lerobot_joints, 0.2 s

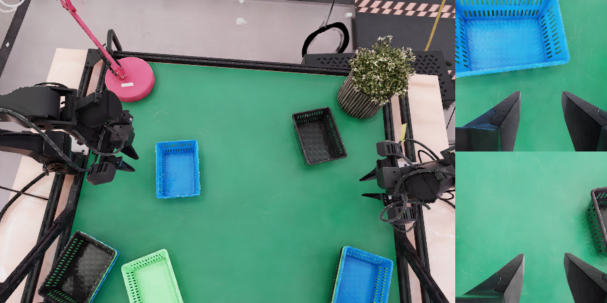R joints 27 33 36 -63 14 14, -30 -302 132, 0 54 -84, 99 12 8, 30. L joints 12 47 36 -52 18 5, -15 256 130, -21 -50 -84, -97 1 24, 31. Camera -235 12 878, 34 2 -94, 8 -100 1
{"right_j1.pos": 26.6, "right_j2.pos": 33.3, "right_j3.pos": 36.1, "right_j4.pos": -63.5, "right_j5.pos": 13.9, "right_j6.pos": 14.5, "right_grip.pos": 39, "left_j1.pos": 12.0, "left_j2.pos": 47.4, "left_j3.pos": 36.1, "left_j4.pos": -51.6, "left_j5.pos": 17.6, "left_j6.pos": 4.6, "left_grip.pos": 39}

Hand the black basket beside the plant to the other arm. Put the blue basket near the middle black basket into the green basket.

{"right_j1.pos": 9.9, "right_j2.pos": 32.1, "right_j3.pos": 34.5, "right_j4.pos": -60.6, "right_j5.pos": 6.3, "right_j6.pos": -4.2, "right_grip.pos": 39, "left_j1.pos": 20.7, "left_j2.pos": 52.2, "left_j3.pos": 37.1, "left_j4.pos": -49.3, "left_j5.pos": 20.3, "left_j6.pos": 10.3, "left_grip.pos": 40}
